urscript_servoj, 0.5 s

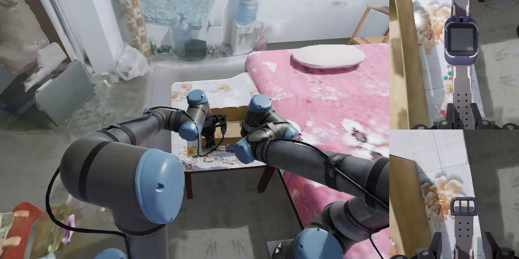R joints -59 -87 -126 -51 86 130, 453 -216 143, 12 -2 -99, -98 18 -12, 50. L joints -109 -108 -103 -56 77 80, 480 -71 135, -5 -26 -97, -98 18 0, 21. Camera -109 42 909, 68 -3 -74, -8 -100 -3
servoj([-1.0368, -1.5149, -2.1910, -0.8857, 1.5026, 2.2744]) # right
rq_move(110) # right
servoj([-1.9043, -1.8763, -1.7990, -0.9850, 1.3387, 1.4036]) # left
rq_move(193) # left

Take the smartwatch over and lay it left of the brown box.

servoj([-1.0670, -1.4909, -2.1673, -0.9307, 1.5068, 2.2445]) # right
rq_move(109) # right
servoj([-1.9038, -1.8755, -1.7993, -0.9850, 1.3386, 1.4036]) # left
rq_move(255) # left
